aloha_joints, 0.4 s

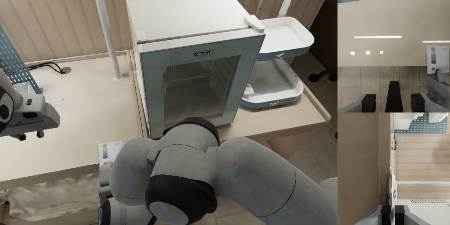R joints 53 62 12 -103 -124 90 117, 426 145 4, 100 1 0, 0 0 100, 3. L joints 2 -10 -2 -144 -1 134 45, 449 334 251, 0 0 -100, 0 -100 0, 39. Camera -3 0 833, 61 -13 -78, -20 -98 0
[0.038, -0.174, -0.038, -2.509, -0.009, 2.336, 0.785, 0.50, 0.924, 1.083, 0.204, -1.805, -2.160, 1.564, 2.036, 0.04]

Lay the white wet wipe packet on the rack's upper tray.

[0.038, -0.174, -0.038, -2.509, -0.009, 2.336, 0.785, 0.51, 0.911, 0.927, 0.224, -1.977, -2.129, 1.582, 2.048, 0.00]
